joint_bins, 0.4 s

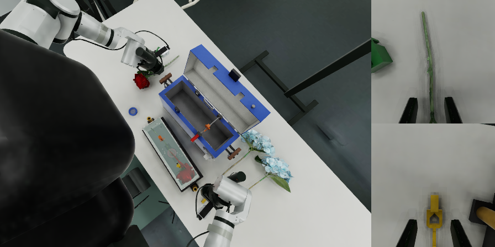R joints -26 -45 31 -85 -47 88 105, 200 -318 35, -34 -7 -94, -21 98 0, 43. L joints -49 66 -76 -79 41 27 27, 371 370 43, 37 2 -93, 6 -100 0, 33. Camera 202 -124 894, 12 18 -98, 82 -58 0

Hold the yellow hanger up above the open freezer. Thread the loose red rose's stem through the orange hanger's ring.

125 135 131 146 132 118 121 114 126 116 121 149 137 119 138 81
